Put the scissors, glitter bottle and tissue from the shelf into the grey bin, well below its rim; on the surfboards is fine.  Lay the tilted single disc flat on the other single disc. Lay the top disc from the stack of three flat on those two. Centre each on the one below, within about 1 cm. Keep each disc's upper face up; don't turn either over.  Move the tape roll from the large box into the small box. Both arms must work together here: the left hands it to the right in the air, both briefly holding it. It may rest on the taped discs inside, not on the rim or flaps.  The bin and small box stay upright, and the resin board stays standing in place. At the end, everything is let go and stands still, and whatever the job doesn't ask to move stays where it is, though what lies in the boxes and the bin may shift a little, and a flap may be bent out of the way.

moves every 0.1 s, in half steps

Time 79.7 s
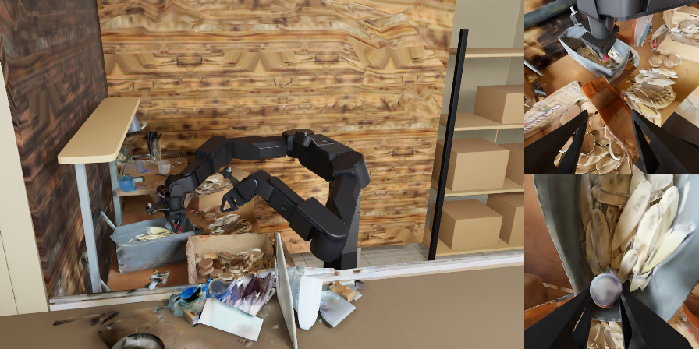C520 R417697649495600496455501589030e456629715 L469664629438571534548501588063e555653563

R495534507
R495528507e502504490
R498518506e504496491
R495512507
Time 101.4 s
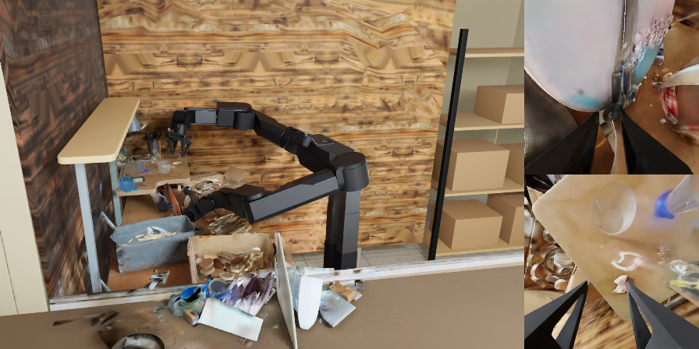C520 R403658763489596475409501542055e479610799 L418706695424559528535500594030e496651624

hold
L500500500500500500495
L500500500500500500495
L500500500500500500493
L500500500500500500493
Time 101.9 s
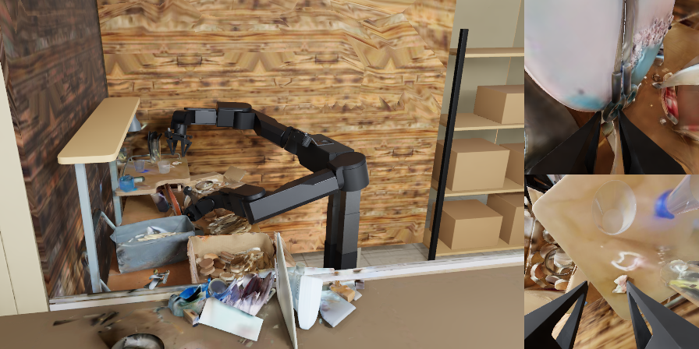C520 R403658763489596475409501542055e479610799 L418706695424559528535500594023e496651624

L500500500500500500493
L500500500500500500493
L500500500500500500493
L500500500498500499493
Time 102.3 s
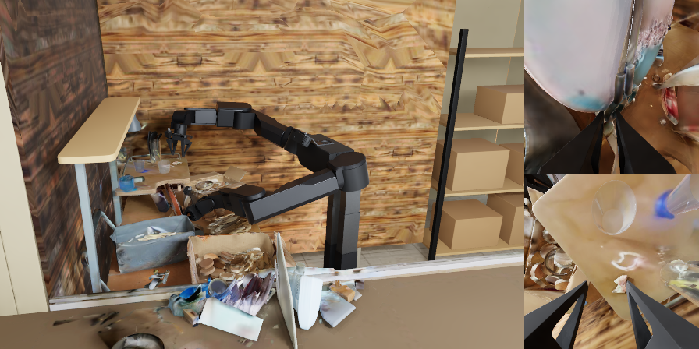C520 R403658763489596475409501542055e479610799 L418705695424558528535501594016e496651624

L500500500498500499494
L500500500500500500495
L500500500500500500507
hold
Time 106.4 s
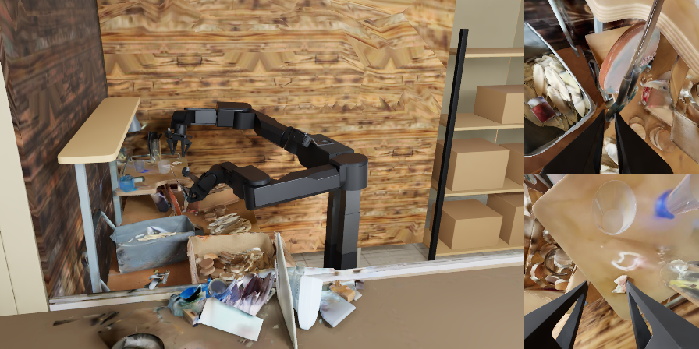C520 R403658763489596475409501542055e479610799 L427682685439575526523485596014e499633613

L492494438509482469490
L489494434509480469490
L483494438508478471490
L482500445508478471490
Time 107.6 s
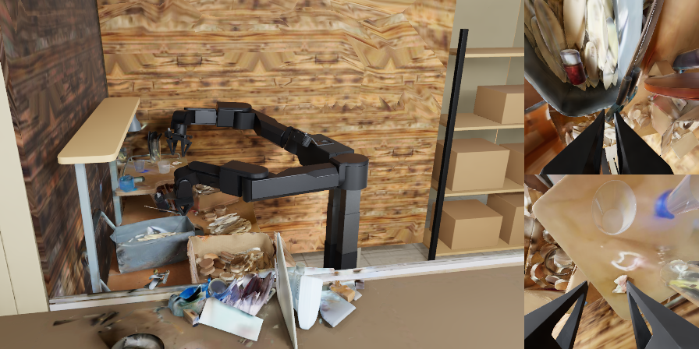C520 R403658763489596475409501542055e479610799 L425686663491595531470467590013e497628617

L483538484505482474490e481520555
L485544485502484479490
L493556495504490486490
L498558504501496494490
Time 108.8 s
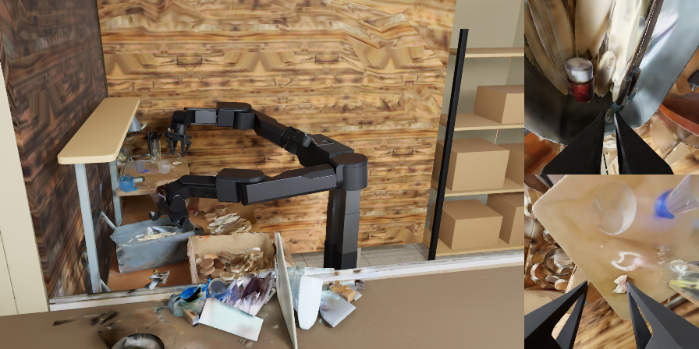C520 R403658763489596475409501542055e479610799 L421698660500594535457469585013e494635627

L505536509
L505534509
L503526508
L504520511
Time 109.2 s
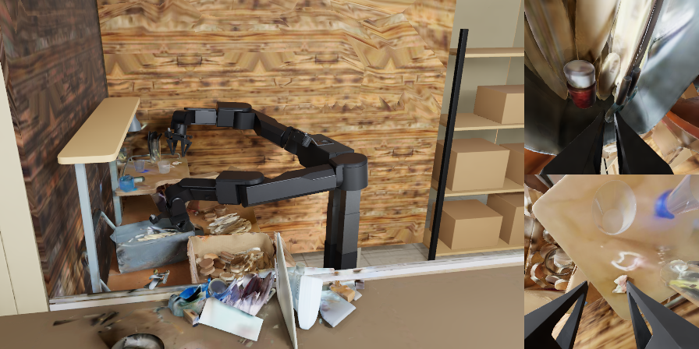C520 R403658763489596475409501542055e479610799 L421701659501594535457469585013e494637627

L504518511
L504518511
L504518511
L504518511
L504518511
L505518509
L505512509
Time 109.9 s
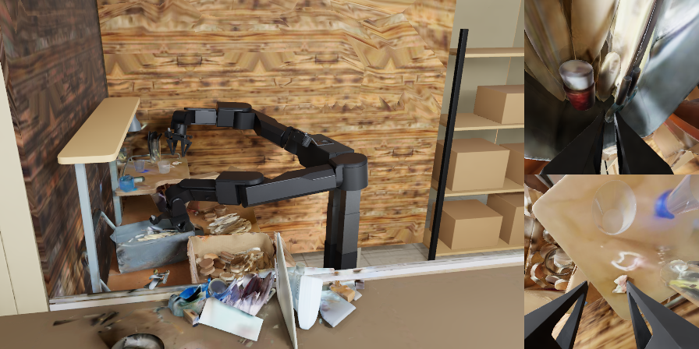C520 R403658763489596475409501542055e479610799 L421702660501594534457469585013e494638628

L502508505
L502508505
L502508505
L502508505
L502508505
L502506505
L503504503
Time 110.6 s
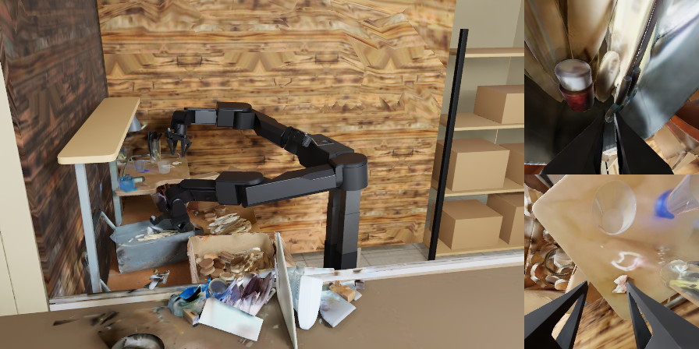C520 R403658763489596475409501542055e479610799 L421703661502594534457470585013e493638629

hold
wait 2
L500508500
L499514502
L501514503
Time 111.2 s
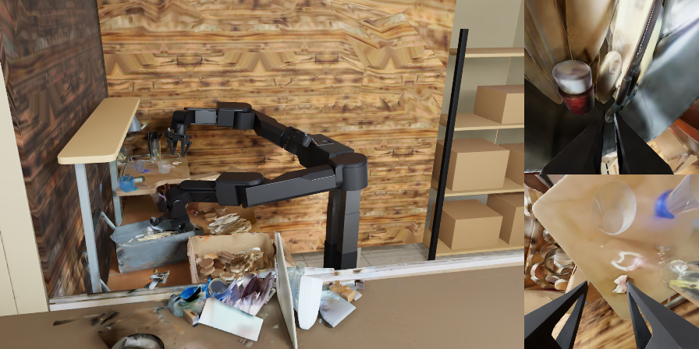C520 R403658763489596475409501542055e479610799 L422704661502594534458470585013e493639629

L501508503501500498519
L500502500500500500519
L498502499500498500516
hold
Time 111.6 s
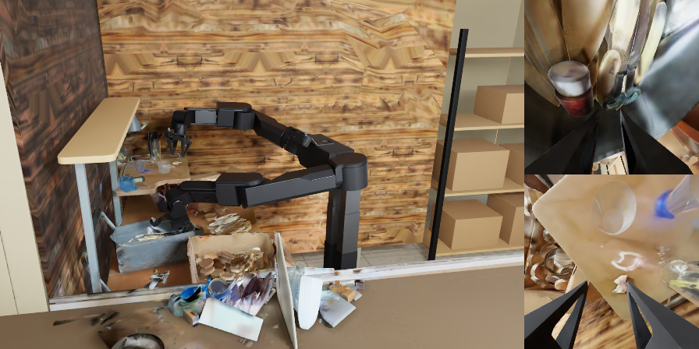C520 R403658763489596475409501542055e479610799 L421705661502594534458470585030e493639630

hold
hold
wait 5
R497504512502496501500 L502470496497504507500
R494510524502492501500 L503440493493508512500
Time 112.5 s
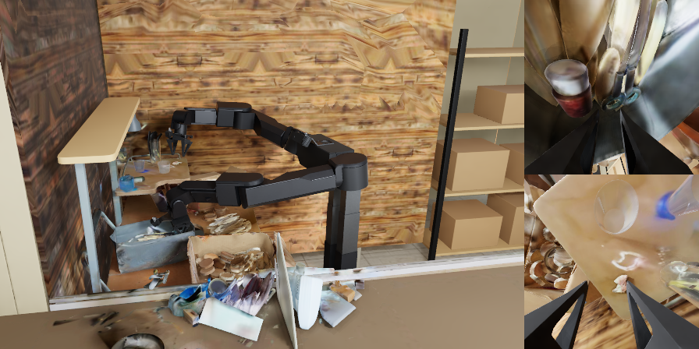C520 R403658764489596475408500539055e478610799 L422704662501594533459471586030e494638629

R492510525 L503438493494510513500
R489516526503496499500 L494424478491508516500
R491516527503490499500 L500424480491510516500
R489514521 L502438486494508513500
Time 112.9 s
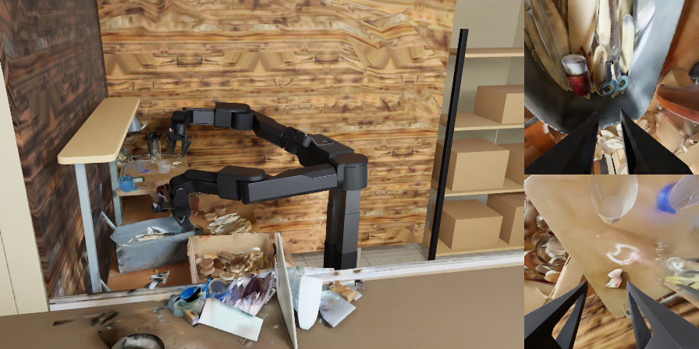C520 R402660769490596475406499534055e477611797 L422693661495596528466472590030e495632622

R491516522503500497500 L508432475491508516500
R494520519503496499500 L517432466489510519500
R492522514 L515438470490510518500
R494522508503500499500e490500487 L525442461490510519500
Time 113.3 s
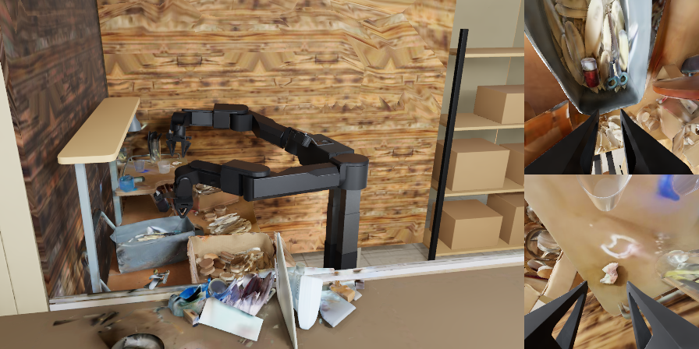C520 R401662772491597476405499532055e475612796 L424684656488596523473474593030e499626615

R496522500e490500487 L540454458489514521500
R499520502 L546456454490516519500
R498514499 L544454447489512521500
R499516497 L549454451488514523500
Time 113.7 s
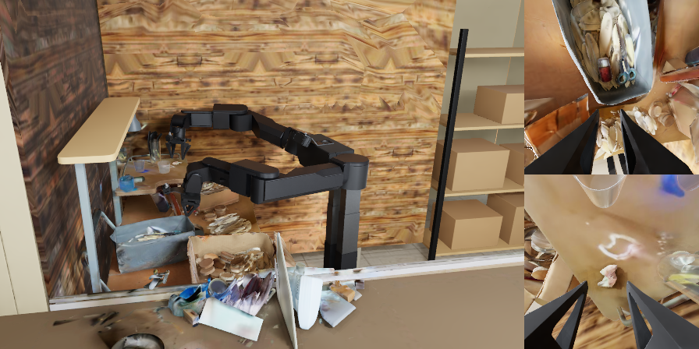C520 R400665772491597477405498532055e475612795 L432678648475595517485479597030e507622600

R501520498 L552460455489516521500
R501520498 L550460449489514521500
R501516498 L552460448486514522500
R502514496 L551460452487514521500
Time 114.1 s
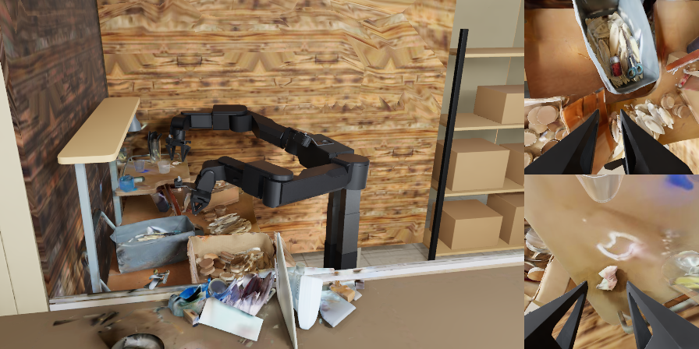C520 R400667773491597477405499532055e474613795 L440672639463592512496485599030e518619587

R500514496 L553462451487514521500
R502516494 L552466450487512521500
R502516496 L553470453490512518500
R502510494 L536476467493508512500
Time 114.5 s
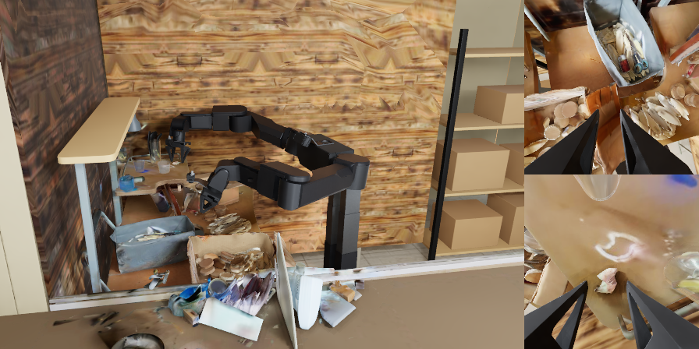C520 R400669772491597477406499533055e474613795 L449667630453588509504492600030e529617578

R503510497 L529480473493506510500
R502510496 L525478476493506512500
R502512494 L527478472493504510500
R503510497 L523480471494502508500
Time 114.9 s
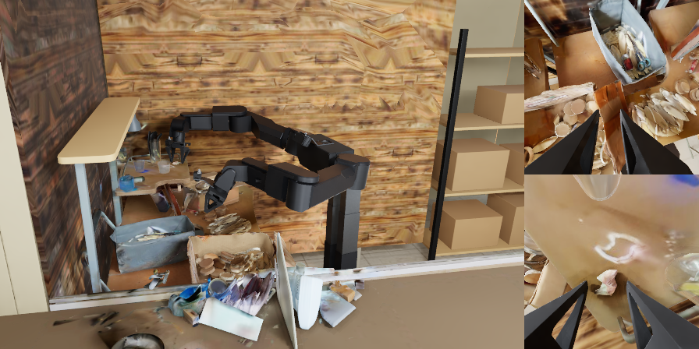C520 R400670772491597477405499533055e474614795 L452665626448585508508496600030e535616574

R503508497 L519482480494504508500
R503508497 L518484484495504507500
R503508497 L517486481495502507500
R503510497 L515484480495502507500
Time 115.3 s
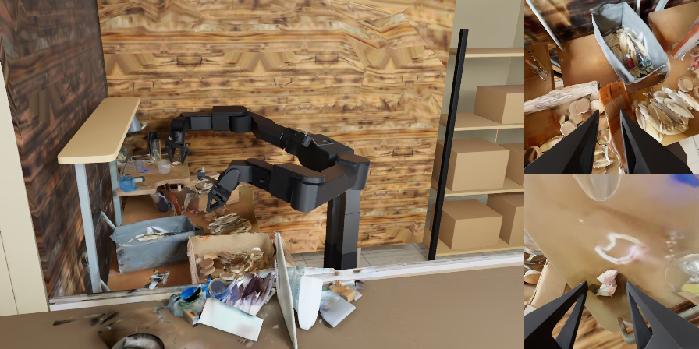C520 R400670772491597477405499532055e474614795 L455663624445583507511498599030e538616572

R503510497 L517486481498502506500
R503510497 L514484482498502506500
R503508497 L510486487
R503508497 L506488492
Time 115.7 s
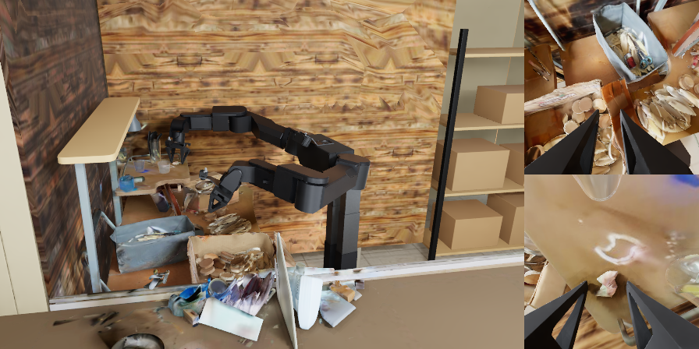C520 R400670772491597477405499533055e474614795 L456663623444583508512499599030e541616571

R503508497 L505488493
R503508497 L505488493
R503508497 L505488493
R503508497 L505490493
R503508499 L505490493
R504508500 L503492493
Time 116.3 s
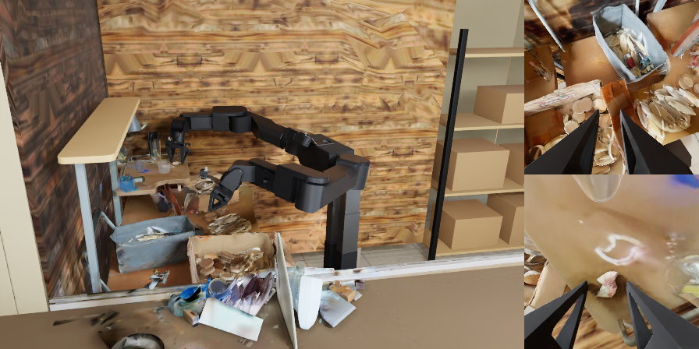C520 R400670772491597477405499532055e474614795 L456662623444583508513499599030e541615570

R504508502 L503494493
R504508500 L503494493
R503508499 L503494493
R504508500 L503494493
R504508502 L502494496
R504508500
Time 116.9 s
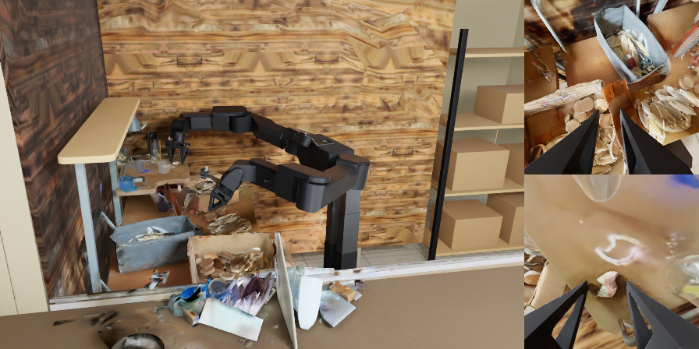C520 R400670772491597477405498533055e474614795 L456662622443582507512500599030e542615570

R503508499
R504508500
R504508502
R501500498
R496494494
R495498491
R491504490
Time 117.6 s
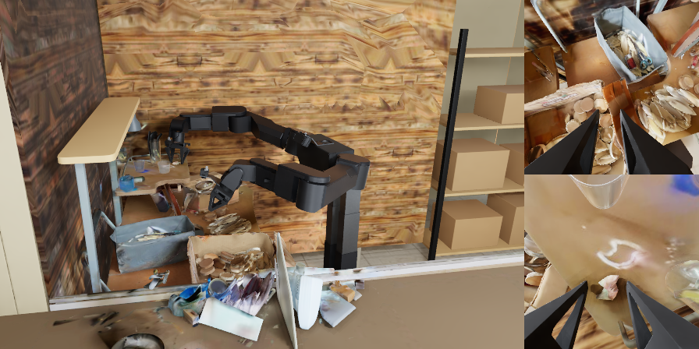C520 R400670770491597477405499531055e473614794 L456661622443582507512500599030e542615570

R494506498
R497504503
R497504503
R497504503
R497504503
R497504503
R497504503
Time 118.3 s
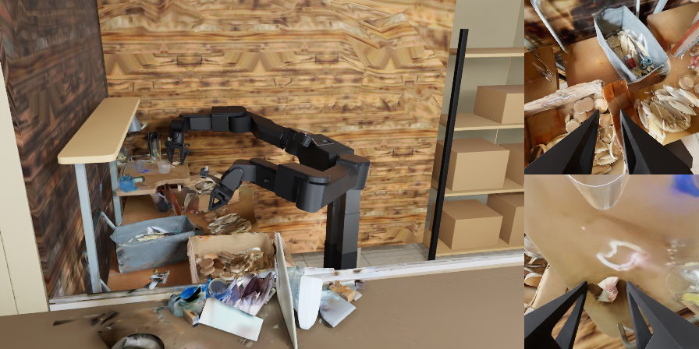C520 R399670770491597477405499531056e473614794 L456661622443582507512500599030e542615570

R498504504
R499504502
R499504502
R499502502
R498500504
R498498504
R499496502499500497460
R499496502498500499460
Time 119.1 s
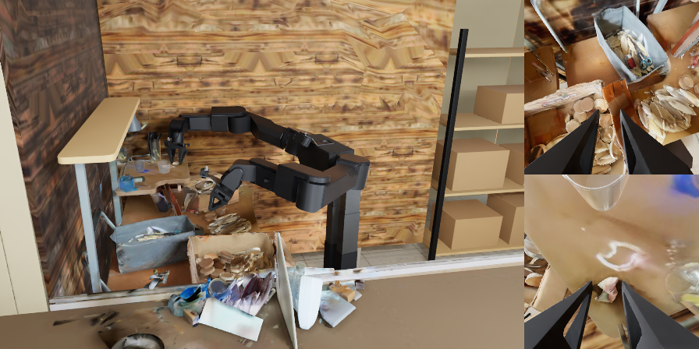C520 R399670770492597476405500531031e472614793 L456661622443582507512500599030e542615570

R498496504502502501460
R500496504502500501479
R501494503500500500483
R500494504500500500483
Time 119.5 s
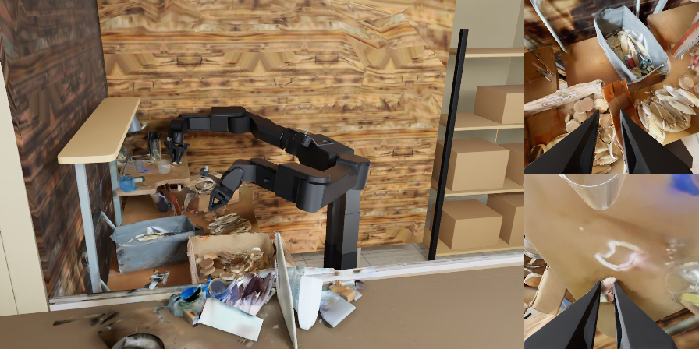C520 R399670770492597476405500532018e472614793 L456661622443582507512500599030e542615570

R499494502500500500483
R499494502
R498498499
hold
R499496502
R500500500
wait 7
R506468496
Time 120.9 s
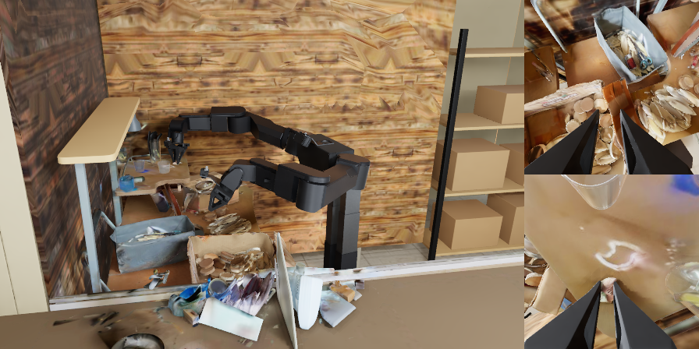C520 R399670770493597477405501532017e472613793 L456661622443582507512500599030e542615570

R508436491
R514412467498502504490
R516406448497508507490
R528440429496508505490
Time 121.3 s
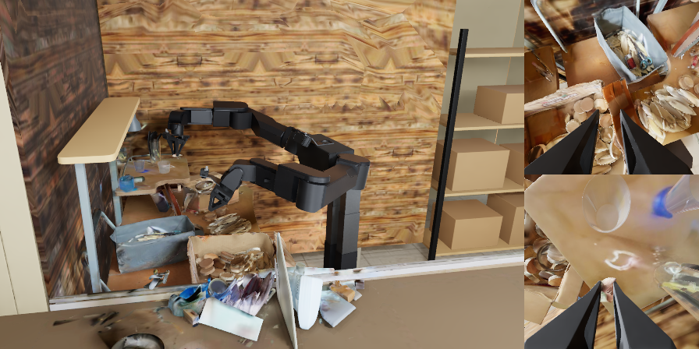C520 R401657763491597478408500539017e475608794 L456661622443582507512500599030e542615570

R532470429497512503490
R536488435497514501490
R530486456497506501490
R529482453498506504490
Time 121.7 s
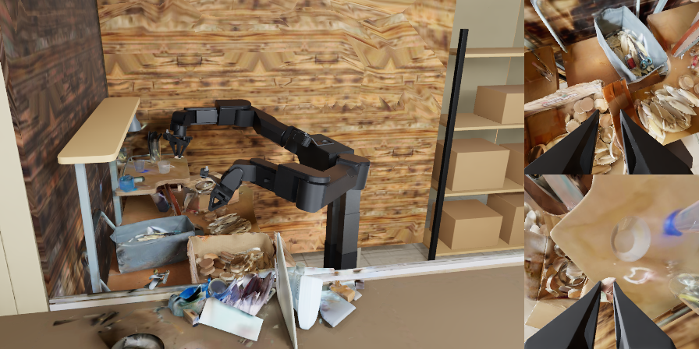C520 R405656751489597479413501549017e478606797 L456661622443582507512500599030e542615570

R525484447498518504490
R537484429498514504490e511498511
R528484449e505502509
R525484441495502502490
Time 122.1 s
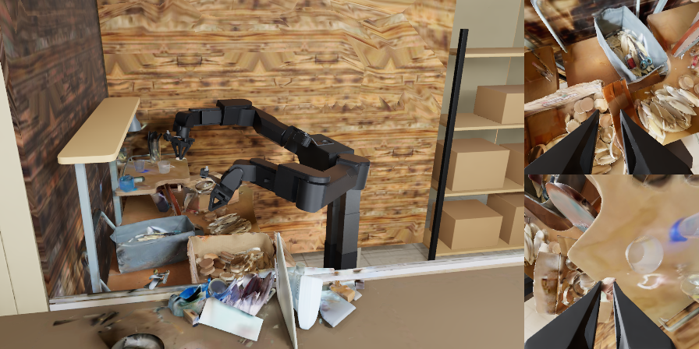C520 R409655741485597480420499559016e479605797 L456661622443582507512500599030e542615570

R520496439497514501490
R527496420500512500490
R526492435
R518492436499502502490
